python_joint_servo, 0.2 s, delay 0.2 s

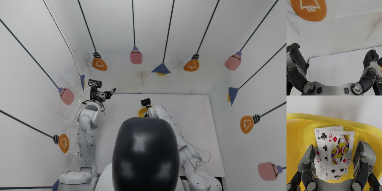R joints -48 -83 49 -68 -63 12 74, 493 -53 18, 26 16 -95, 39 -92 -5, 86. L joints 72 -83 -92 -117 76 -6 -54, 557 236 335, 94 -16 -29, -17 -99 -1, 120. Camera 26 -8 1228, 47 1 -88, 3 -100 1
right.servo_j([-0.835, -1.453, 0.863, -1.185, -1.097, 0.204, 1.298])
right.gripper.move(0.086)
left.servo_j([1.249, -1.452, -1.604, -2.049, 1.330, -0.106, -0.950])
left.gripper.move(0.120)

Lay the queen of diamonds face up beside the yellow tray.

right.servo_j([-0.842, -1.460, 0.884, -1.211, -1.081, 0.236, 1.316])
right.gripper.move(0.062)
